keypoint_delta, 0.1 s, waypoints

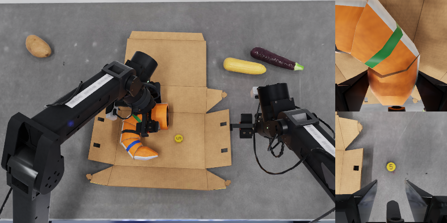R 230 772 349, 0 91 41, 100 0 0, 46. L -34 794 391, 37 93 2, 3 -4 100, 70. Camera 848, -1 89 46, 100 1 0

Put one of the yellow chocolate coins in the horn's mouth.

R500500500503500501494500501 L501510500498502460500499543
